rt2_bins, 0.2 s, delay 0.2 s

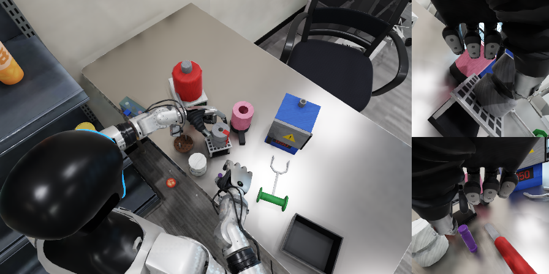R 248 -159 64, 19 67 -72, -96 28 1, 27, tips 12 -83 137, 12 -125 135, 15 -88 86, 26 -92 78, 38 -100 70. L 362 -112 96, -45 -76 -46, 86 -51 -1, 48, tips 1 74 132, 2 140 132, 11 95 81, 26 99 78, 41 102 69. Camera 1 -184 781, 43 13 -89, 28 -96 0

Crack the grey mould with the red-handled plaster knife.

0 124 122 128 126 127 99 162 128 128 128 128 127 128 128 128 128 128 128 128 128 128 128 128 128 128 128 128 128 157 128 128 128 128 128 128 128 128 128 128 128 128 128 128 128
